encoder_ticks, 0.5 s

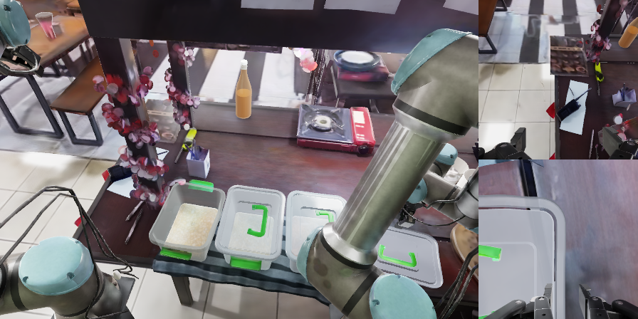R joints 49 -66 131 -155 -90 59, 416 -516 41, 0 0 -100, 98 -18 0, 34. L joints 108 -115 107 -110 -99 -164, 374 549 524, 47 -1 -88, 0 -100 2, 88. Camera -252 -71 899, 72 10 -69, 13 -99 0
2607,1295,3540,287,1023,2725,34,3275,744,3266,800,923,177,88

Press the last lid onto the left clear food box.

2607,1332,3544,247,1023,2724,34,3275,744,3266,800,923,177,88
